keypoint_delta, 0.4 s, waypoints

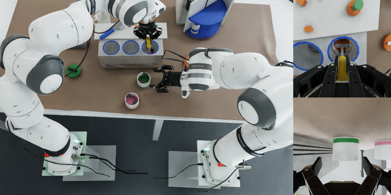R 37 1042 524, -88 41 24, -25 1 -97, 87. L 20 922 667, 9 100 -4, 99 -9 -9, 18. Camera 1094, 1 93 37, 100 -1 0

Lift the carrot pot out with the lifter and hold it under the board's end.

R514485489499504501499500492 L519497495461506511496499508
